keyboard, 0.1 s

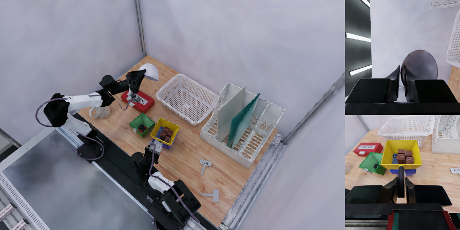R -86 1108 519, 35 23 91, 91 15 -39, 17. L -148 863 831, 95 -25 19, 23 96 15, 6. Camera 1235, 0 84 55, 100 0 0

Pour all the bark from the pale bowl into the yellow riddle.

R> a2 r2 w1 k2 l4 x17 L> x6
